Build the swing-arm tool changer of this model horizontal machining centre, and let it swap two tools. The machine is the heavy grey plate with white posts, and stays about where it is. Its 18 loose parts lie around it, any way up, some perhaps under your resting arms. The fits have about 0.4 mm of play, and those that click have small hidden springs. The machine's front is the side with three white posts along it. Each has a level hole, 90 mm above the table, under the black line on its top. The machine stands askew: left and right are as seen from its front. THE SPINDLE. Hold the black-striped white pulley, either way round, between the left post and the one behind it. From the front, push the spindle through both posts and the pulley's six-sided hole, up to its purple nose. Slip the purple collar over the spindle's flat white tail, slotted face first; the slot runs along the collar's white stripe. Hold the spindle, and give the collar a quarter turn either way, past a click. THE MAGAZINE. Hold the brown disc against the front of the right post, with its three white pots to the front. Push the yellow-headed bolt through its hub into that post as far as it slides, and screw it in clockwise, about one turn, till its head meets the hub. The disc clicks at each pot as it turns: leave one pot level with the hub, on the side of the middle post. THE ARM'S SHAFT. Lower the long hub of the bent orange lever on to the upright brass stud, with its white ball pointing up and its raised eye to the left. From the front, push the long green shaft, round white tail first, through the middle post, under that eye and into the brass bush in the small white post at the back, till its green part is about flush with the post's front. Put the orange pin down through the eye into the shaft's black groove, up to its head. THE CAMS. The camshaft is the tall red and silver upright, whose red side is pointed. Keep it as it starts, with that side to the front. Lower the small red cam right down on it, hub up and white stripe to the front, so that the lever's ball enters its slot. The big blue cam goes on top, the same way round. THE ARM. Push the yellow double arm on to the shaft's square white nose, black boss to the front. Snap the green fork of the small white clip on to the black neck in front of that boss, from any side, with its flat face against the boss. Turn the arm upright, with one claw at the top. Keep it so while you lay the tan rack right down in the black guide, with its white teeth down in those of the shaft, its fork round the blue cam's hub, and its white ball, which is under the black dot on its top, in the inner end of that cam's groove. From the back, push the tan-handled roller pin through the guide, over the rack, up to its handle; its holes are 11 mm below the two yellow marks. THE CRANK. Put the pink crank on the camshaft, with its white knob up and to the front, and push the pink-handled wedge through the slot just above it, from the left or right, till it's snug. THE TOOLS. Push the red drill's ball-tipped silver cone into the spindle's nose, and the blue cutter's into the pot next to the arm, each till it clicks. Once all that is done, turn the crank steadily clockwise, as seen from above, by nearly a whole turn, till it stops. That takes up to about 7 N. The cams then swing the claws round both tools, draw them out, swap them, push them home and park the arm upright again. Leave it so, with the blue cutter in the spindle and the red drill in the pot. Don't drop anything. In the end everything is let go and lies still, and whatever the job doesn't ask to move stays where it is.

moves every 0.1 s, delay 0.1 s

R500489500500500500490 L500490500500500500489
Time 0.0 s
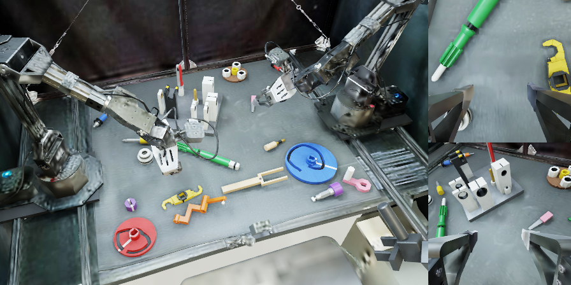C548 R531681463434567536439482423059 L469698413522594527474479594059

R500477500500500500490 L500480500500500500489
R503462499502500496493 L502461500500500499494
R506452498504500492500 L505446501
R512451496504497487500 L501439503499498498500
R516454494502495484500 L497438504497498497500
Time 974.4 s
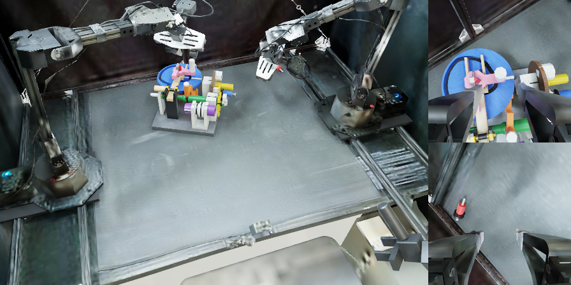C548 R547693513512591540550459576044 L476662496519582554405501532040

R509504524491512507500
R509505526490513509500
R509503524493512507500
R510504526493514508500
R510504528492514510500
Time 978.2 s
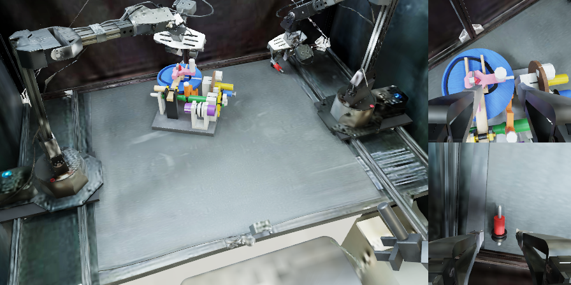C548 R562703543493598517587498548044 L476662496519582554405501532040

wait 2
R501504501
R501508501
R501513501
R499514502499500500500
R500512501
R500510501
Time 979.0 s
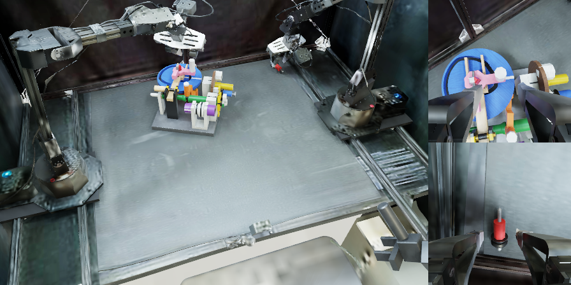C548 R561708544493598516588499548044 L476662496519582554405501532040

R500509501
R500508501
R501507501
R501506501
R501506500
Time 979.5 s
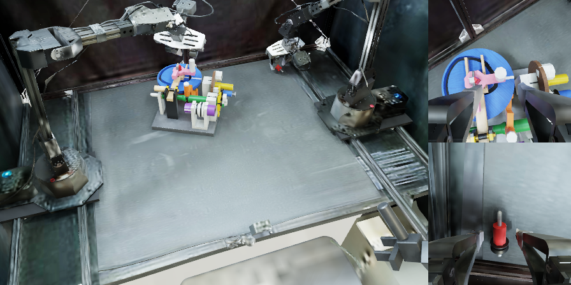C548 R561711544492598516588499547044 L476662496519582554405501532040

R500504500
R500504500
R500502500
hold
hold
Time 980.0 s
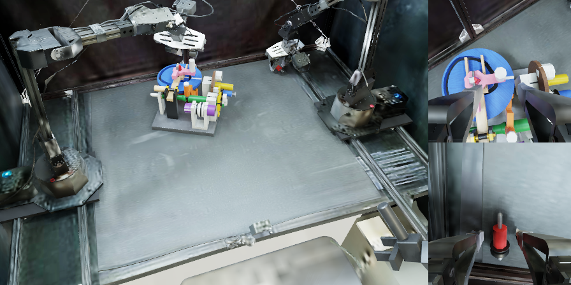C548 R561712544492598516588499547044 L476662496519582554405501532040

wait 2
R501500499500499500460
R501500499500499500460
R500499501500500500470
R500499501500500500484
R500499501500500500484
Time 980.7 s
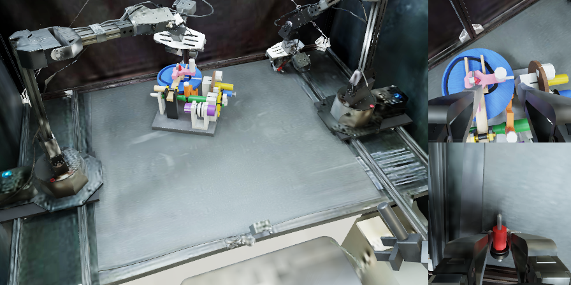C548 R561713544493598516588499548017 L476662496519582554405501532040

R500500500500500500484
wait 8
R500494500
R500487500
R500475501
R498466503
R496467506
R496472506
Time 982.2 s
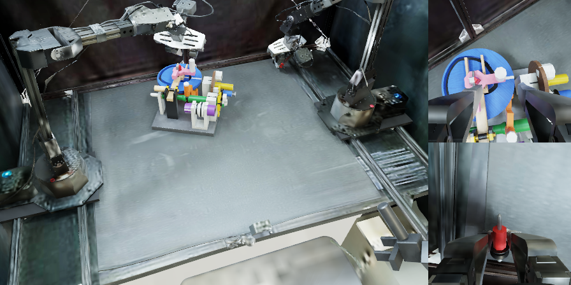C548 R562705543494599514588498548017 L476662496520582554405501532040

R496479506
R497484506
R497487506
R496488506
R496490506
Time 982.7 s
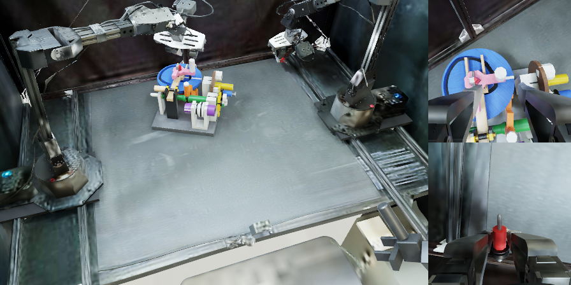C548 R562701543494599514588498548017 L476662496520582554405501532040

R496491506
R496493506
R496493506
R497494504
R497495504
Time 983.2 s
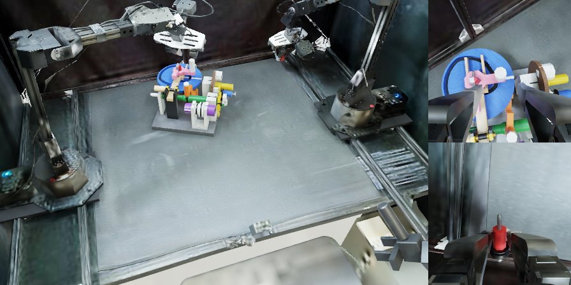C548 R562700543493599515588499548017 L476662496520582554405501532040

R497495504
R497495504
R498496503
R498496503
R497496504
R497496504
R498496503
R498496503
R498496503
R498496503
R498496503
R498497503
R498498502
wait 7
R496498490500497499490
R491497479500494498490
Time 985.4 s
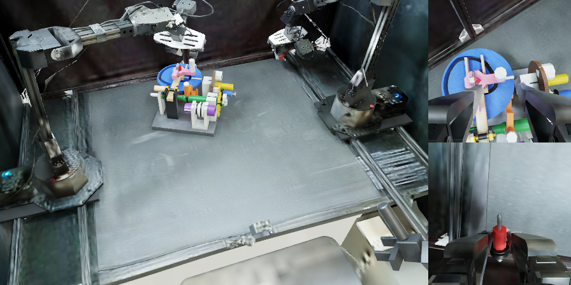C548 R561699544492598516587499548017 L476662496520582554405501532040

R487497466500490497490
R485499458499488496490
R485500456499488495490
R492502468499492496490
R493502468499492496490
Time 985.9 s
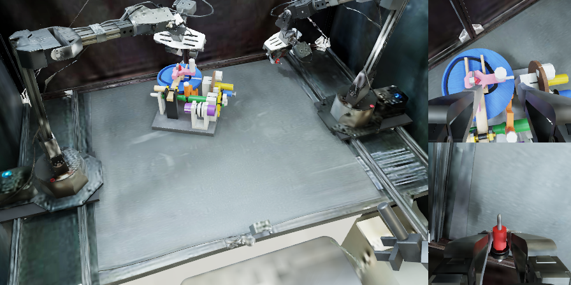C548 R553696530493598516579495561017 L476662496520582554405501532040

R493501464500491496490
R490501456500488495490
R494502468500491496490
R495502470500491496490
R494502467500491496490
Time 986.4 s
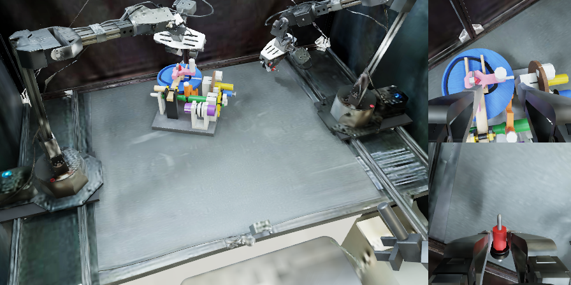C548 R549694518494598517571492570017 L476662496520582554405501532040

R491501458501488495490
R489501455501488495490
R490501456502488495490
R491501458502488496490
R490499459503488496490
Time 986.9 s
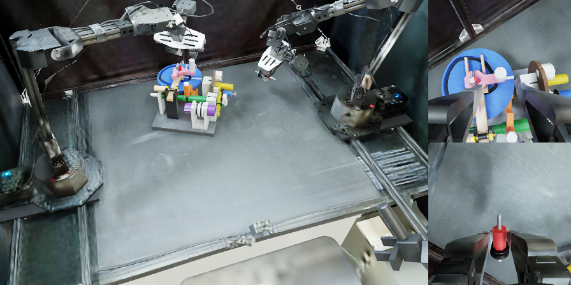C548 R543693501495598519557487581017 L476662496520582554405501532040

R489499460503488496490
R487497460503488497490
R486497460504488498490
R486498460504488498490
R486498459504488498490
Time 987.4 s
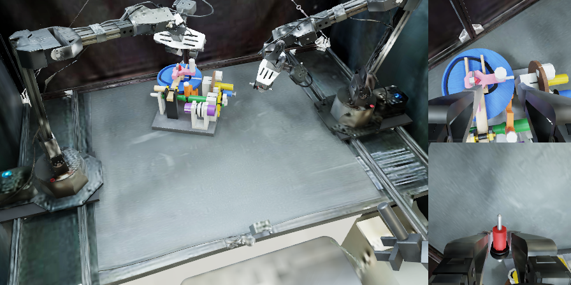C548 R536690482494597523541482590017 L476662496520582554405501532040

R486498460504488498490
R485498460504488499490
R486498462504489499490
R484499463504490499490
R481501464505490500490
